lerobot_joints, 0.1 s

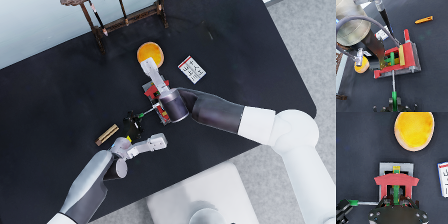R joints 69 7 -86 -58 126 38 -59, 533 17 40, 32 6 -95, 17 -99 0, 11. L joints -70 50 107 -96 -27 17 -4, 482 125 43, 54 -46 -70, -83 -13 -55, 10. Camera 332 64 1274, 11 -4 -99, -34 -94 0
{"right_j1.pos": 68.8, "right_j2.pos": 6.8, "right_j3.pos": -86.2, "right_j4.pos": -58.0, "right_j5.pos": 126.3, "right_j6.pos": 37.6, "right_j7.pos": -59.4, "right_grip.pos": 16, "left_j1.pos": -69.5, "left_j2.pos": 50.4, "left_j3.pos": 106.7, "left_j4.pos": -95.7, "left_j5.pos": -26.8, "left_j6.pos": 17.2, "left_j7.pos": -3.8, "left_grip.pos": 14}

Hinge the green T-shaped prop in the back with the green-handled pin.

{"right_j1.pos": 68.8, "right_j2.pos": 6.8, "right_j3.pos": -86.2, "right_j4.pos": -58.0, "right_j5.pos": 126.3, "right_j6.pos": 37.6, "right_j7.pos": -59.4, "right_grip.pos": 0, "left_j1.pos": -69.5, "left_j2.pos": 50.2, "left_j3.pos": 106.6, "left_j4.pos": -95.7, "left_j5.pos": -27.0, "left_j6.pos": 17.1, "left_j7.pos": -3.8, "left_grip.pos": 0}
